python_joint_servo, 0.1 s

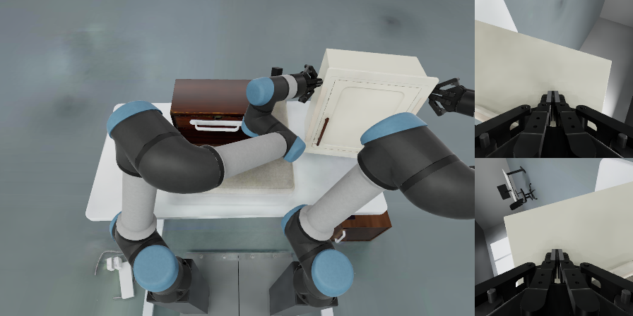R joints -246 -70 77 -60 -26 -18, 551 -597 376, 70 62 -36, -49 6 -87, 1. L joints -228 -68 99 -189 -95 -110, 590 -243 370, 55 -75 -36, 50 -6 87, 1. Camera -146 23 1050, 53 1 -85, 2 -100 1
right.servo_j([-4.288, -1.230, 1.344, -1.040, -0.460, -0.319])
right.gripper.move(0.001)
left.servo_j([-3.982, -1.193, 1.722, -3.296, -1.667, -1.912])
left.gripper.move(0.001)

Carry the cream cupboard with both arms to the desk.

right.servo_j([-4.284, -1.223, 1.417, -1.114, -0.462, -0.320])
right.gripper.move(0.000)
left.servo_j([-3.991, -1.151, 1.757, -3.379, -1.672, -1.913])
left.gripper.move(0.000)
